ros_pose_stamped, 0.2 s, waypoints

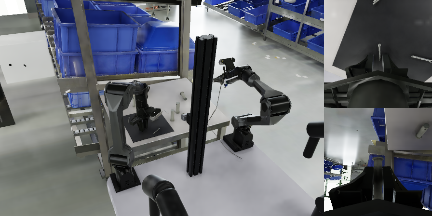R 237 -328 189, 79 -13 -60, 13 99 -4, 13. L 227 128 15, -6 -1 -100, 53 -85 -2, 19. Camera -811 448 870, 77 -31 -56, -38 -93 0
right_pose: {position: {x: 0.2366, y: -0.3282, z: 0.1894}, orientation: {x: 0.049, y: 0.893, z: -0.046, w: 0.444}}
right_gripper: {position: 0.0127}
left_pose: {position: {x: 0.2271, y: 0.1277, z: 0.0153}, orientation: {x: -0.961, y: -0.276, z: 0.029, w: 0.001}}
left_gripper: {position: 0.0190}

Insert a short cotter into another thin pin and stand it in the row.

right_pose: {position: {x: 0.2365, y: -0.3283, z: 0.1893}, orientation: {x: 0.049, y: 0.894, z: -0.047, w: 0.444}}
right_gripper: {position: 0.0000}
left_pose: {position: {x: 0.2306, y: 0.1263, z: 0.0186}, orientation: {x: -0.961, y: -0.277, z: 0.021, w: -0.008}}
left_gripper: {position: 0.0204}
